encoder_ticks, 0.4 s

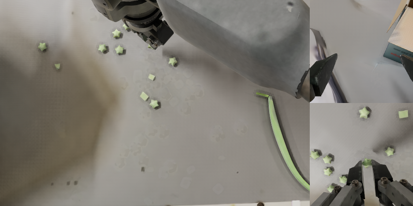R joints -12 56 -45 86 146 2 78, 432 -120 37, 0 -1 -100, -63 -77 1, 15. L joints 103 -46 -87 -86 -25 11 74, 289 580 254, 71 -39 -59, -47 -88 1, 88. Camera 146 -197 857, 21 8 -97, 3 -100 -8
1908,2690,1536,3022,3708,2071,2937,15,3221,1528,1053,1073,1762,2172,2895,88

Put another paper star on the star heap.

1945,2773,1494,2958,3723,2098,2931,13,3221,1528,1053,1073,1762,2172,2895,88
